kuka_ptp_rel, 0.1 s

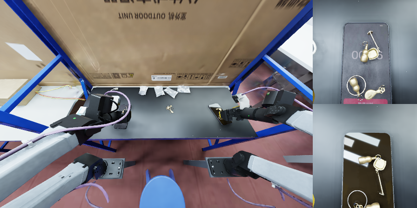R joints -29 71 35 -26 -25 -39, 271 -377 74, 57 18 -80, 28 -96 -1, 93. L joints -18 59 28 -24 -9 -12, 256 257 78, 59 -1 -81, -4 -100 -1, 93. Camera 34 52 528, 54 -1 -84, -1 -100 1

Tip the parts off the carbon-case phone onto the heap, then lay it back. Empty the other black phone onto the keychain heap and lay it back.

R: PTP_REL {A1 -0.74, A2 -0.17, A3 -0.65, A4 0.09, A5 -0.21, A6 -0.76}
L: PTP_REL {A1 -0.07, A2 -0.57, A3 -0.89, A4 0.58, A5 0.13, A6 0.11}
